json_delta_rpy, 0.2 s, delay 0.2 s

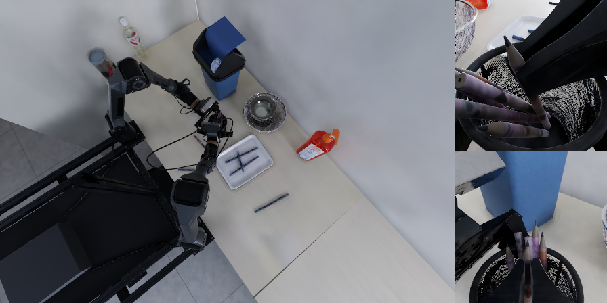R 376 55 110, 68 67 -31, 70 -71 0, 7. L 373 64 67, 23 -88 -41, -97 -26 0, 86. Camera 191 -265 911, 16 21 -97, 79 -61 0

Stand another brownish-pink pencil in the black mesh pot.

{"right": {"grip": 0.00}, "left": {"grip": 0.70}}
